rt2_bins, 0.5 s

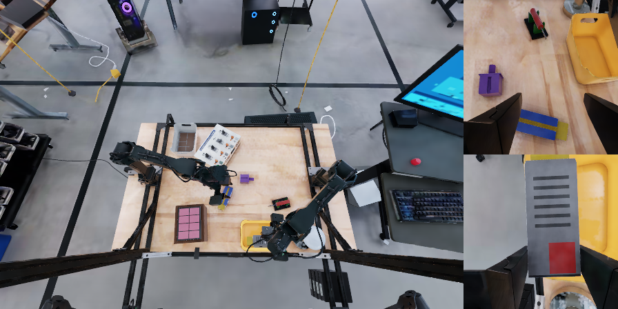R -304 -163 139, -25 19 -95, 97 -3 -26, 44. L -95 29 188, -18 -64 -74, -98 12 13, 58. Camera -296 20 1054, 40 0 -91, 1 -100 0

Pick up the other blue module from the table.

0 128 128 128 128 128 128 160 124 129 99 184 152 190 65
